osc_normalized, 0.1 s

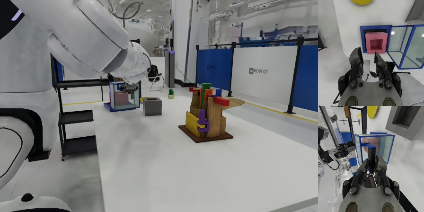R 344 145 124, 9 88 -47, 7 -47 -88, 19. L 317 338 142, 27 -2 -96, 10 -99 5, 30. Camera 161 -746 267, 33 91 -24, 94 -34 0

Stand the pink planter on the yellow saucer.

[0.000, 0.000, 0.000, 0.000, 0.000, 0.000, 1.00, -0.003, 0.001, -0.026, 0.000, 0.000, 0.000, 0.40]
